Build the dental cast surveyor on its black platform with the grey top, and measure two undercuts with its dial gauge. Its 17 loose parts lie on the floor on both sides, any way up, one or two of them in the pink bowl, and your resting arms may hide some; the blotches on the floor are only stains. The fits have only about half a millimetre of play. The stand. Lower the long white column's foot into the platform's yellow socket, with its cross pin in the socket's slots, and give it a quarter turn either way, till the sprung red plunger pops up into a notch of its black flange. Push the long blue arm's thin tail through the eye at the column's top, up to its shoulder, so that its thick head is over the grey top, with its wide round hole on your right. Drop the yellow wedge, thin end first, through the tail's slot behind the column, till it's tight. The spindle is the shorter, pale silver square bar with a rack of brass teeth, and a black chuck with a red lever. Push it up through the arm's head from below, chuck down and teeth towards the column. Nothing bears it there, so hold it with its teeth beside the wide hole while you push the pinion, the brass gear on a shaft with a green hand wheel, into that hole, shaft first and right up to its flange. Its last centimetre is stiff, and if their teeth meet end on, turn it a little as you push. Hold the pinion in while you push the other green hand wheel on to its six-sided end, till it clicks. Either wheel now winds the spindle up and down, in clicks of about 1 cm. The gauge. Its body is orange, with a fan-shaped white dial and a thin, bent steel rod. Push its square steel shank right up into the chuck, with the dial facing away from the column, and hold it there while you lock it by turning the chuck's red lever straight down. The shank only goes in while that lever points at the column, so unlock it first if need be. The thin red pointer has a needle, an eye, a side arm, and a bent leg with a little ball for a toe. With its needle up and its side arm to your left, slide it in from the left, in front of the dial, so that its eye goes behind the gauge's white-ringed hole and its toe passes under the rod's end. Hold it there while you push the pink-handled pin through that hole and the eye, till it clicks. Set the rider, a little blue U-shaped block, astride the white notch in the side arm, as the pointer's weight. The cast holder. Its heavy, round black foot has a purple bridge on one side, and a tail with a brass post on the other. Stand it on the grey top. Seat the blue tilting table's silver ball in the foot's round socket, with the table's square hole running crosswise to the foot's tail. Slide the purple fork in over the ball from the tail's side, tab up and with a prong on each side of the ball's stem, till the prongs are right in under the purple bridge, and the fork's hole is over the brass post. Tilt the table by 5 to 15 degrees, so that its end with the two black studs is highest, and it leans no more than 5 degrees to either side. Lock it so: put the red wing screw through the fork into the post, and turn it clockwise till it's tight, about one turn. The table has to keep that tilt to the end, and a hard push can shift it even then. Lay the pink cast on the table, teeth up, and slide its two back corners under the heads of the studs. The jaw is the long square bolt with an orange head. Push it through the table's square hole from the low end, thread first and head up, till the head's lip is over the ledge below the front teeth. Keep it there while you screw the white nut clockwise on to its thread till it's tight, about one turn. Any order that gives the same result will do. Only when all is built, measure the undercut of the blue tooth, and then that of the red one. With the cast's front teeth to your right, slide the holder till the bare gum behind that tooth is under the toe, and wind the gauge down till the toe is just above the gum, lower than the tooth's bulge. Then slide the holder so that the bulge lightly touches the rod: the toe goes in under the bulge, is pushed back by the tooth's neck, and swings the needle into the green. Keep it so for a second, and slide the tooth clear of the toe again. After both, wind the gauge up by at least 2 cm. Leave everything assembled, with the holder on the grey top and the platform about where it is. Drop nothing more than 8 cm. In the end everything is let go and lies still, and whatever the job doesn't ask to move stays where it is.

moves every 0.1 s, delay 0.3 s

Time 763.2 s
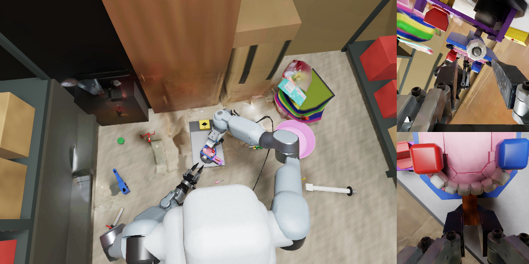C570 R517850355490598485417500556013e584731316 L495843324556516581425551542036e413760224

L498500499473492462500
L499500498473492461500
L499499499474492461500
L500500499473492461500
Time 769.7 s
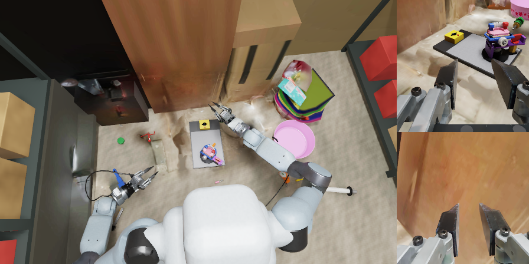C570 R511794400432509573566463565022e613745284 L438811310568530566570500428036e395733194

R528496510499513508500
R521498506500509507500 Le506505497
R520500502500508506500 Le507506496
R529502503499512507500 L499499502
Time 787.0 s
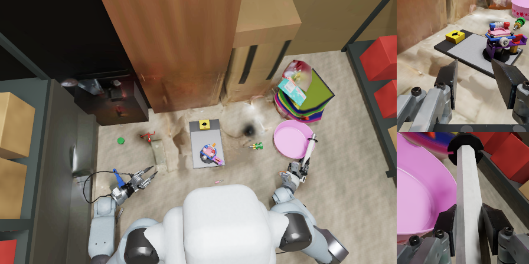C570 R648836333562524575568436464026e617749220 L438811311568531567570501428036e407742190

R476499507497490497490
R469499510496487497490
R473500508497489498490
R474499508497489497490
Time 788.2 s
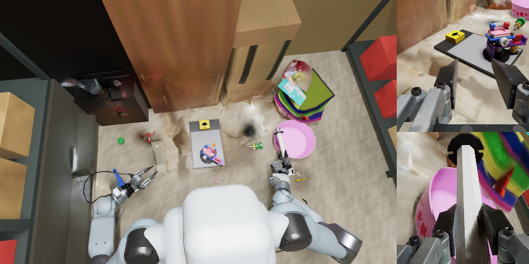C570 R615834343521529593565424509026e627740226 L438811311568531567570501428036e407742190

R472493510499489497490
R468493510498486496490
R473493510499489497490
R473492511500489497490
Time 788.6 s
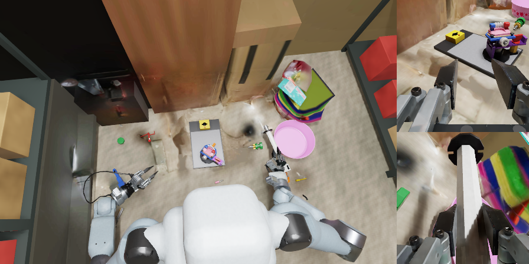C570 R603833346506531595558422522026e631737229 L438811311568531567570501428036e407742190

R467492512499486496490
R474491511499489496490
R474488513500489496490
R469488513500486495490
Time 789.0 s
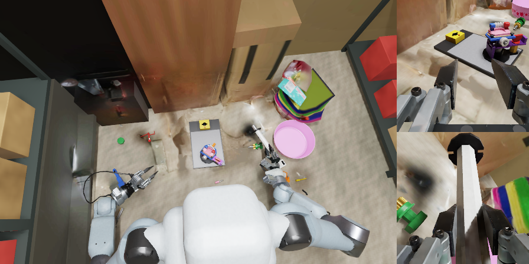C570 R591831349490534594549420534026e633735233 L438811311568531567570501428036e407742190

R475488513500489496490
R477487514501490495490
R472487515501487493490
R477487514501490495490e505492519
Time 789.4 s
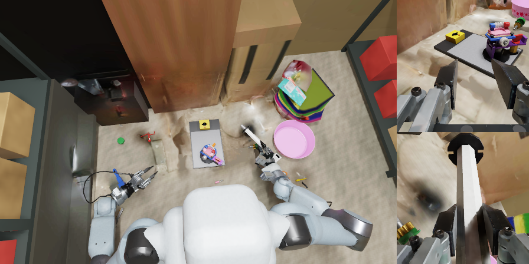C570 R580827354476536590536417543026e636732239 L438811311568531567570501428036e407742190

R479485516501490495490e505491520
R473485516500487492490
R479485515501490494490
R481482518502491494490
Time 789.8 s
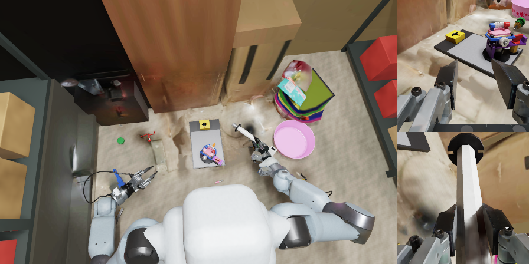C570 R571823358465539585522415548026e637730245 L438811311568531567570501428036e407742190

R478484519501488491490
R483483518502491494490
R484480521503492493490
R480482522502489488490
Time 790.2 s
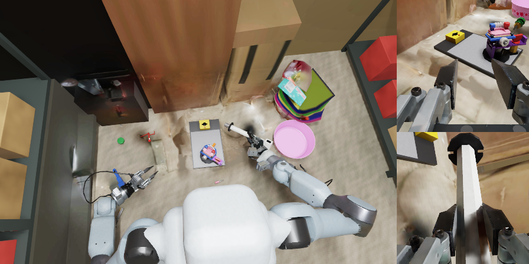C570 R562819363456544578503414550026e638728251 L438811311568531567570501428036e407742190

R478474530503487487490
R480473532503488487490
R488483520502494492490
R486484519502494492490
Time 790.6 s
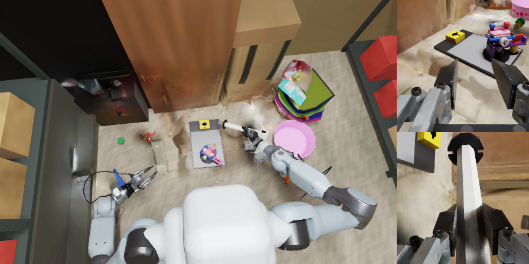C570 R554813371451550572483414548026e638727257 L438811311568531567570501428036e407742190

R484487521501491487490
R481480530503490486490
R481481530503491485490
R479489525501491485490
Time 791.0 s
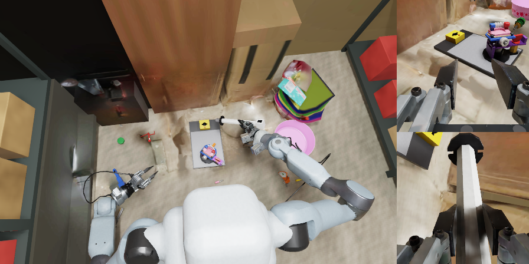C570 R550808379452557566462418543026e636727265 L438811311568531567570501428036e407742190

R477492523501491485490e482503537
R476496521501491484490e479502538
R475499518500490484490
R471503514500490485490
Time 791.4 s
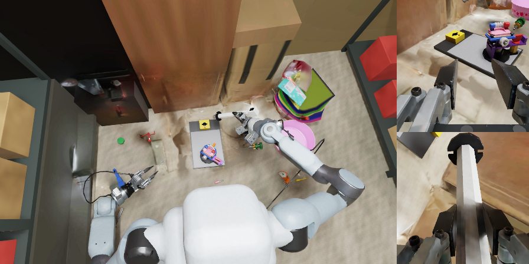C570 R543804388457567561439429535026e631729277 L438811311568531567570501428036e407742190

R471506511500490485490
R469509507499490485490
R469509505500490484490
R468508504501490484490
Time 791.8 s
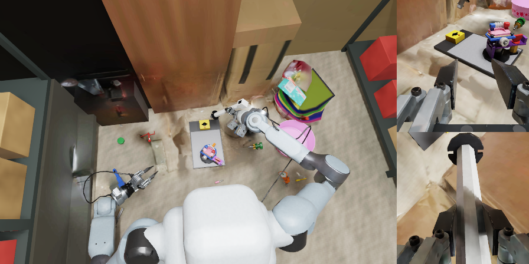C570 R533805394466577555419447525026e621731291 L438811311568531567570501428036e407742190

R468508503500490485490
R469506502501490485490
R471504503502489484490e464493528
R473504501502490485490e466492525
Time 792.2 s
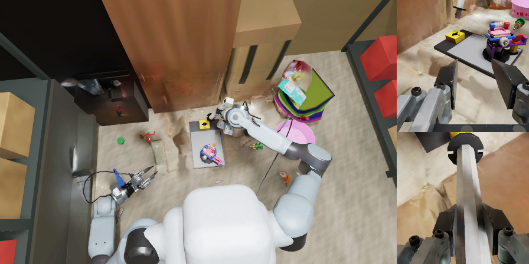C570 R521810395477584550406468512026e608733303 L438811311568531567570501428036e407742190

R477502502502492487490
R482502502501494490490
R488505503501496494490
R494507503501498496490
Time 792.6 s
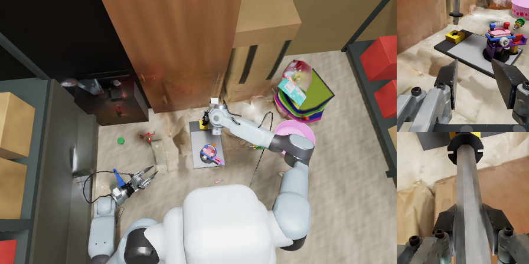C570 R509812395489586549401489497026e594732312 L438811311568531567570501428036e407742190

R497508501500498497490
R496506501
R495505502501499498490
R496505502
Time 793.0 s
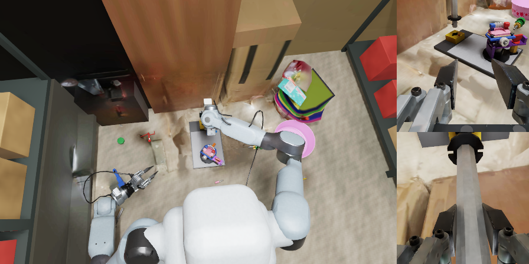C570 R505815395493587549400497492026e587732315 L438811311568531567570501428036e407742190

R494506500500499498490
R497504501
R498502500
hold
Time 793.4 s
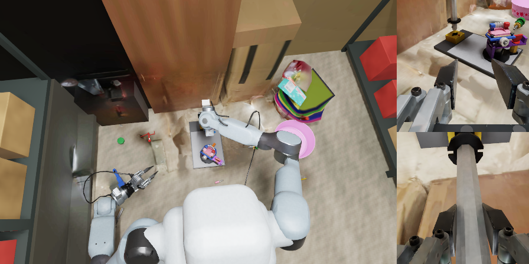C570 R504817395495587550401500490026e584732316 L438811311568531567570501428036e407742190

hold
hold
hold
hold
R499499501
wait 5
R500505499
R499510498
R500510497
R501510496
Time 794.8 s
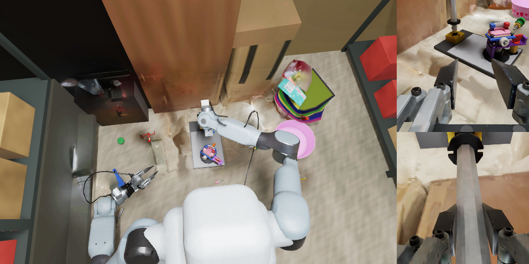C570 R503818396495587550401501489026e583732316 L438811311568531567570501428036e407742190

R501509499
R501509499
R501509498
R501509498
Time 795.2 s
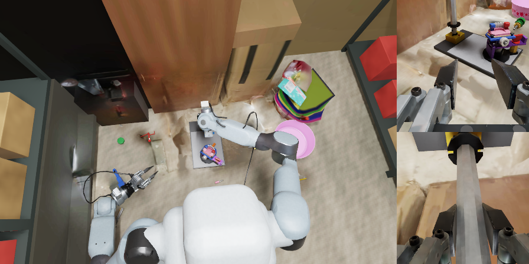C570 R503821395495586550401501489026e582733316 L438811311568531567570501428036e407742190

R501509499
R500506499
R500503499
hold
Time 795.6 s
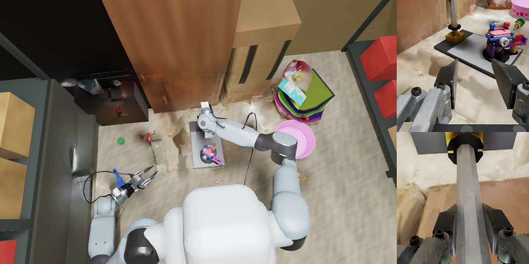C570 R503824395495587550401501489026e582734315 L438811311568531567570501428036e407742190

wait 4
R500504500
R500508500
R500510500
R500509500
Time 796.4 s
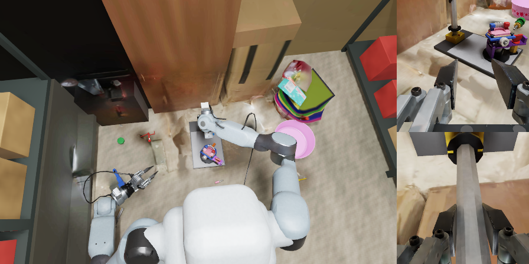C570 R503825395495587550401501489026e581735315 L438811311568531567570501428036e407742190

R500506500
R500506500
R500507500
R500505500
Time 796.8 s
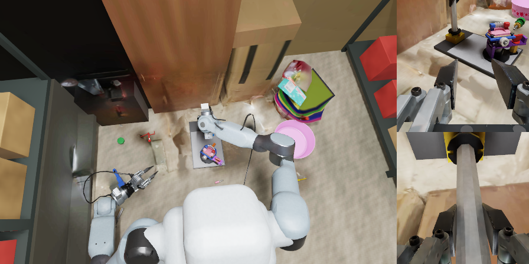C570 R503829395495587550401501489026e580736315 L438811311568531567570501428036e407742190

R500504500
R500505500
R500503500
hold
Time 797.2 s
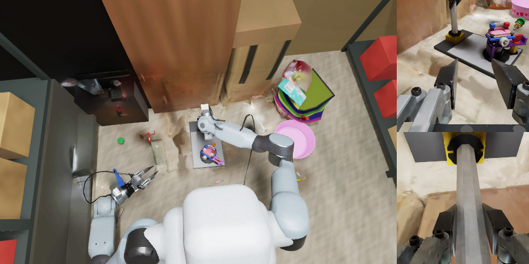C570 R503831395496587550401501489026e579736314 L438811311568531567570501428036e407742190

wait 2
R499501500500491501490
R499501500500483501490
R500501498500481500490
R500501497500481500490
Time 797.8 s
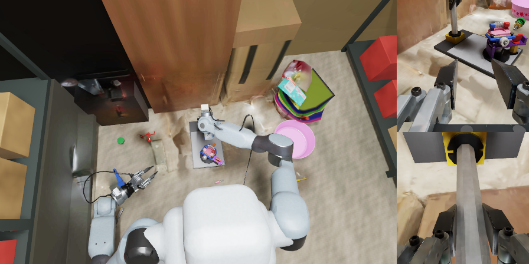C570 R503831395494587550401501487026e580736314 L438811311568531567570501428036e407742190

R500501498500480500490
R500500498500480500490
R500500498499481500490e508475511
R501501498499481500490e504474513
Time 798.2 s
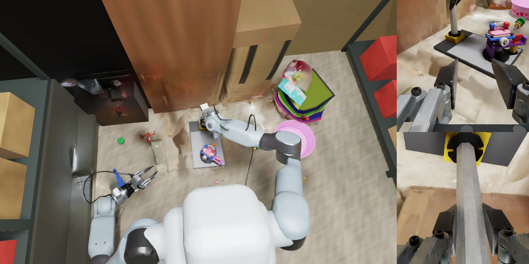C570 R502831396480586547408500461026e586731316 L438811311568531567570501428036e407742190

R501501498500480499490
R501501498500481500490
R501501498499481500490
R501501498499481500490
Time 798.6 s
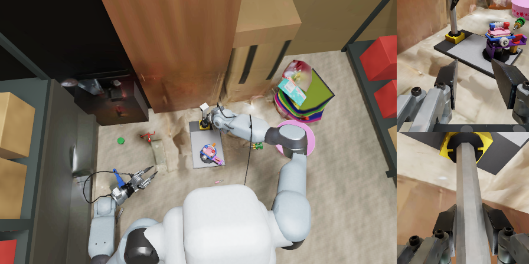C570 R502831396468586539423500436026e589722320 L438811311568531567570501428036e407742190

R501501498500481499490
R501501498500481500490e487485510
R501501499499481500490e484487510
R501501499499481499490
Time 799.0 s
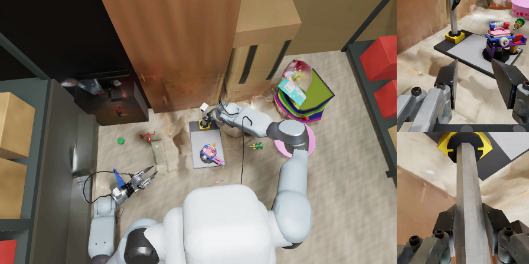C570 R502831395457586529445500417026e588716323 L438811311568531567570501428036e407742190

R501501499500481499490
R501501499500481500490
R501501499499482500490
R501501499499482499490
